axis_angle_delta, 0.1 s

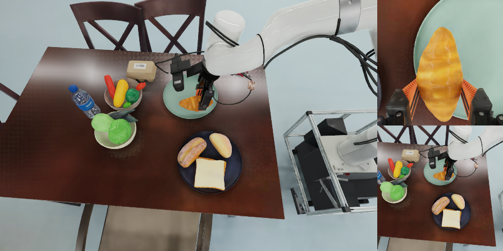R 782 -183 67, 15 -1 -99, 5 -100 2, 63. Camera 851 297 797, -2 -45 -89, -100 5 0

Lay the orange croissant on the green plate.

position: 0.8 -1.3 -0.8; rotation: 0.12 0.62 0.78 0.7; gripper: 2.3
